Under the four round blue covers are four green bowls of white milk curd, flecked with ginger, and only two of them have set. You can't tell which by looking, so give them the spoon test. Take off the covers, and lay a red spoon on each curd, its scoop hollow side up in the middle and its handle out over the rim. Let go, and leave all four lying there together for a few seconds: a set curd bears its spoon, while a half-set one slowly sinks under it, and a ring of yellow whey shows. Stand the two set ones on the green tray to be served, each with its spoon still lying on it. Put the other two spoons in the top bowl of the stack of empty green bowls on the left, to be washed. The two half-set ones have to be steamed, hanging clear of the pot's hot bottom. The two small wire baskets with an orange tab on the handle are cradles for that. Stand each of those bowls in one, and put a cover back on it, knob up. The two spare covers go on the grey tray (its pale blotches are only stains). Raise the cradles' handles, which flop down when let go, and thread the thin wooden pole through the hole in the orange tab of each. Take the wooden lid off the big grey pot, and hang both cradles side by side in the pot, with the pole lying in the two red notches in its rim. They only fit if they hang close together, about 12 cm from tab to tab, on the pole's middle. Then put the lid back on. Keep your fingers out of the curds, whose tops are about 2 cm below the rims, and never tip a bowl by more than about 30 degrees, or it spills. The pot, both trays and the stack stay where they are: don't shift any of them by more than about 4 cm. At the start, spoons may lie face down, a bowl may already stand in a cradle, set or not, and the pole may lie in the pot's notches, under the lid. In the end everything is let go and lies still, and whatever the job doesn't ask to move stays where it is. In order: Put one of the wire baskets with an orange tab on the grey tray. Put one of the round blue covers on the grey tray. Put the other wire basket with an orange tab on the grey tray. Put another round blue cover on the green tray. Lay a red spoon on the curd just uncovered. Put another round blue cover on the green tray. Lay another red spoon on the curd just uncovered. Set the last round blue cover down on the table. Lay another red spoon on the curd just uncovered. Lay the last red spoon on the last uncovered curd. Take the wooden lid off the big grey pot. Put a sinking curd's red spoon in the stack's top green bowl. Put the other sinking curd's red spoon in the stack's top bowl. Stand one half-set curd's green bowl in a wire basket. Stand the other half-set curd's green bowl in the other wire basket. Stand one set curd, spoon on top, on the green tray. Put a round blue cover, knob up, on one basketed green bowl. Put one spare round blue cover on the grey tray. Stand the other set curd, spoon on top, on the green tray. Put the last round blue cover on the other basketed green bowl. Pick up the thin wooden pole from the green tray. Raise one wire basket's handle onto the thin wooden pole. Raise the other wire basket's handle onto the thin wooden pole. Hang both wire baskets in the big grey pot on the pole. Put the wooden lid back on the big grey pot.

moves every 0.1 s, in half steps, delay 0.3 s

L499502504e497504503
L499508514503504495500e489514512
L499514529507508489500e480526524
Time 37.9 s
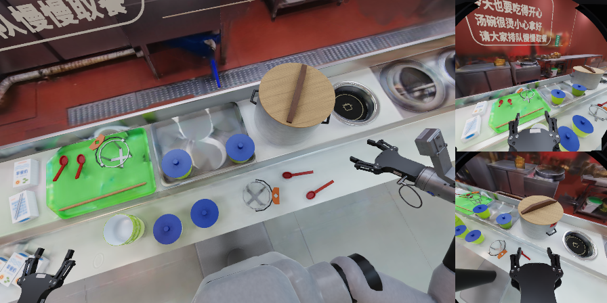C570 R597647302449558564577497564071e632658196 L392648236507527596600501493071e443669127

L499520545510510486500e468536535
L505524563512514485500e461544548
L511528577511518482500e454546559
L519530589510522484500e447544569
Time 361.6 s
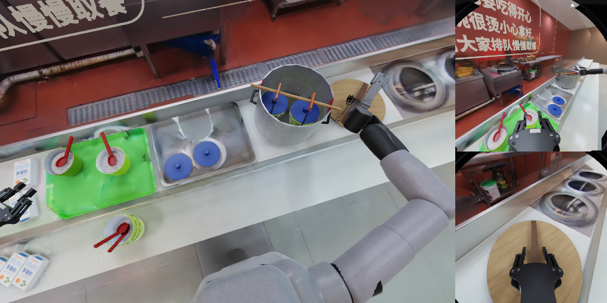C570 R645704380547559566582500442046e627637262 L376633273545526585588500453030e397640157

R502502499500500500467
R502502499500500500483
R502502499500500500483
R502502499500500500483
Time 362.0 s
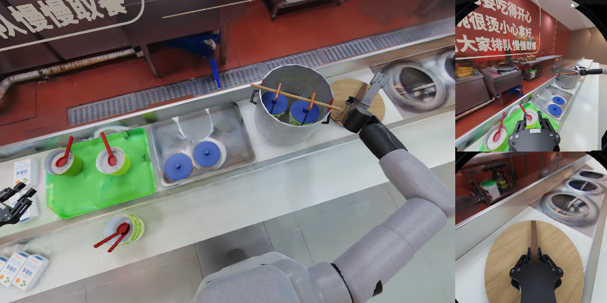C570 R645705381547559566582500442018e626637262 L376633273545526585588500453030e397640157

R502488499
R502476499
R502476500
R499472504
R500468502
R501474502
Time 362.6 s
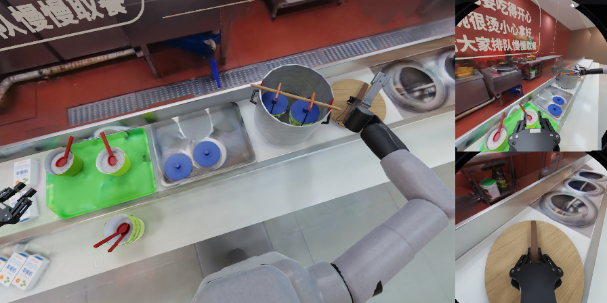C570 R645703380547559566582499443018e627637262 L376633273545526585588500453030e397640157

R501484502
R500494502
R500494502
R500494502
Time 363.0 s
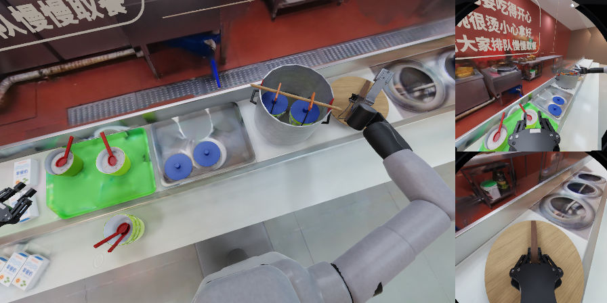C570 R645699381547559566582499443018e627636261 L376633273545526585588500453030e397640157

R500494502
R500494502
R500494502
R500494502
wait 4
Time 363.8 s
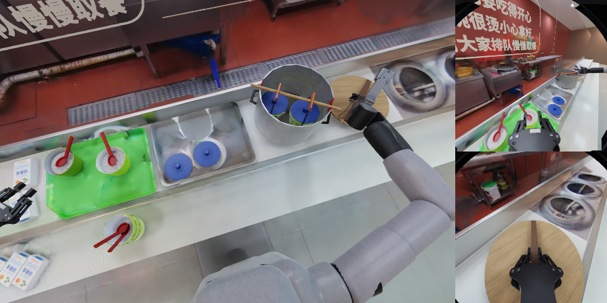C570 R645699381547559566582499443018e627636261 L376633273545526585588500453030e397640157

R492484498500500502490e503498497
R473440491496500507490e510494486
R455378482498498510490e517490473
R449322475502494507490e521488464
R458298461506492501490e520490462
R476310455509492496490e517496465
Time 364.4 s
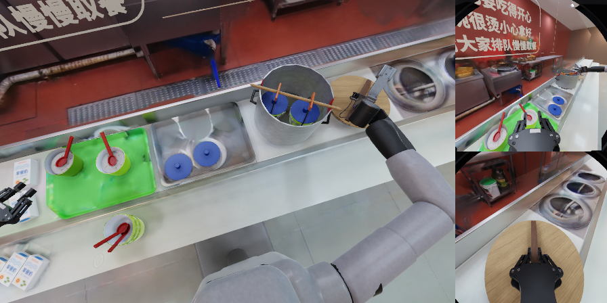C570 R642691379546562564582499442018e629635259 L376633273545526585588500453030e397640157

R490368467510494494490e512500476
R498442485507498498490e505500489
R499490496
hold
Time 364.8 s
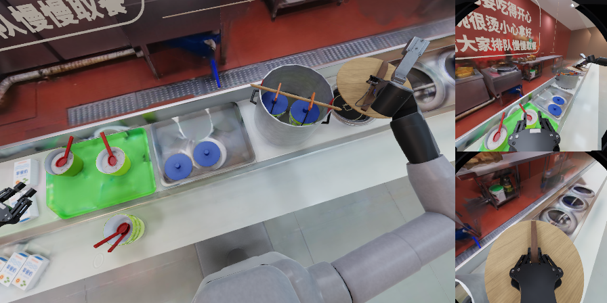C570 R636656371543560567584499446018e632634253 L376633273545526585588500453030e397640157

hold
hold
hold
R467498508500488500490e499498504
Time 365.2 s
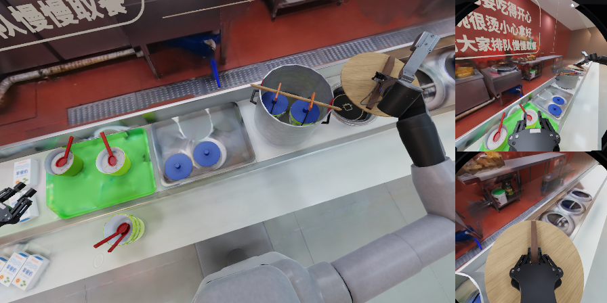C570 R636652369544559568585499447018e633634251 L376633273545526585588500453030e397640157

R383492524502462500490e496496509
R281486527504430501490e492494516
R206488504502410499490e488492522
R198496463500408498490e488490524
R242502435497420497490e489492520
R338506440497448497490e493494513
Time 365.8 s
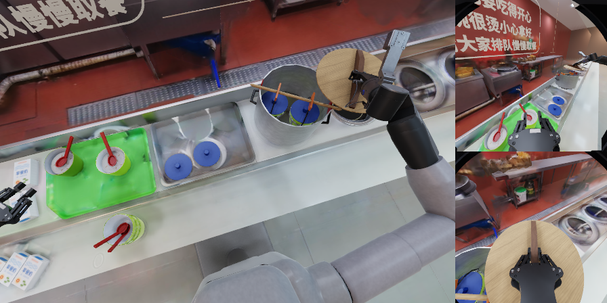C570 R606651373517558580598501478018e632633253 L376633273545526585588500453030e397640157

R433500473500478498490e497498505
R489500495
hold
hold
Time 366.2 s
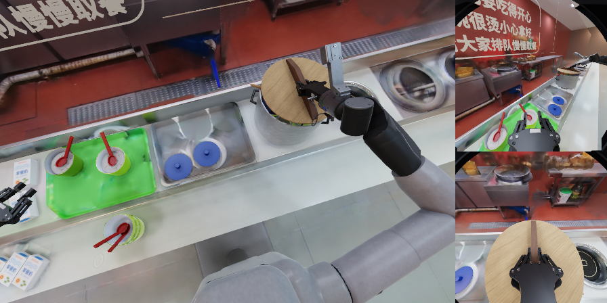C570 R563651363480559578597500525018e630632256 L376633273545526585588500453030e397640157

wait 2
R500512500
R500524500
R500528500
R500526500
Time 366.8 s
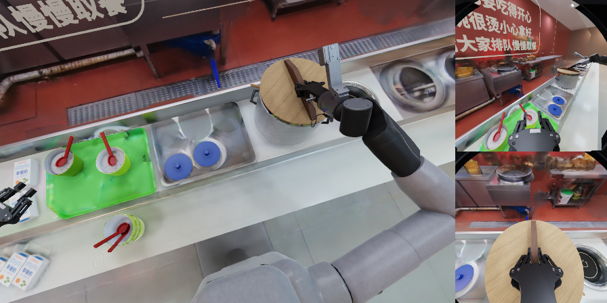C570 R562651363480559578597499526018e630632256 L376633273545526585588500453030e397640157

R500524500
R500516498498500501523
R500508498498500501523
R500502500500500500519
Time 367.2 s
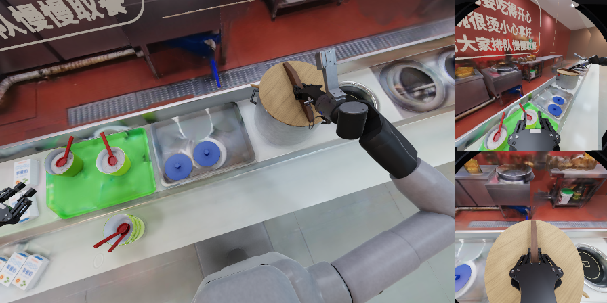C570 R562656363479558578597499526018e631633255 L376633273545526585588500453030e397640157

R502502500500500500505
hold
R502504499
R502504500
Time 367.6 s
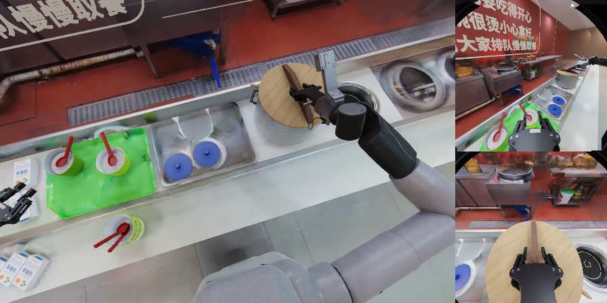C570 R562657363479559578597500526039e631633255 L376633273545526585588500453030e397640157

R502496492
R504486484
R505480481
R505480481
R505480479
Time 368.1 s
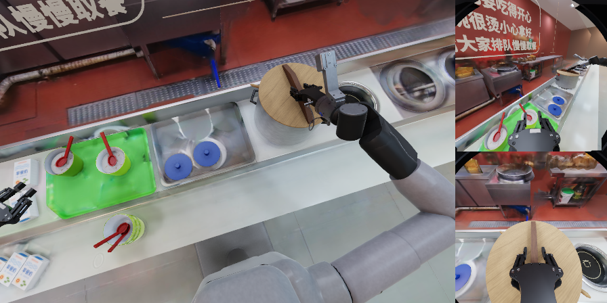C570 R562656362479559578597500526040e631633254 L376633273545526585588500453030e397640157

R505480479
R505480479
R505480479
R504486484
